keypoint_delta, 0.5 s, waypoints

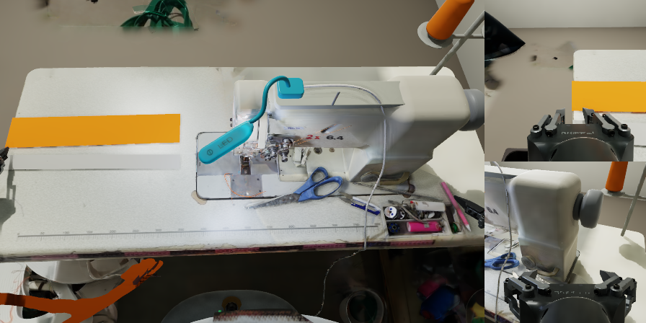R 476 586 226, -34 57 74, 91 1 41, 102. L -535 731 352, -8 58 81, 100 -1 10, 30. Camera 756, 4 91 41, 100 -5 0

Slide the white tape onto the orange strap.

L504472456514531472504531476
